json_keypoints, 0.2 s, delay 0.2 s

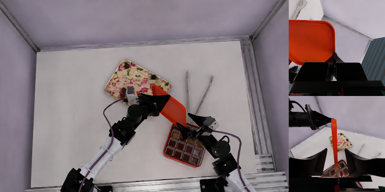R 278 -129 252, 81 59 5, 59 -79 -17, 66. L 365 -55 308, 70 -67 -24, 39 7 92, 2. Camera 32 60 1455, 29 -2 -96, -7 -100 0
{"right": {"points": [180.9, -199.6, 245.7, 252.4, -94.8, 258.9, 303.0, -162.9, 244.2]}, "left": {"points": [281.1, 26.0, 337.1, 369.4, -53.7, 318.3, 360.9, -55.4, 297.9]}}

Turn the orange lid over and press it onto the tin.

{"right": {"points": [181.0, -199.7, 244.5, 253.3, -96.0, 256.7, 302.2, -161.7, 242.5]}, "left": {"points": [281.5, 26.0, 335.5, 369.1, -54.0, 314.7, 361.2, -55.3, 296.4]}}
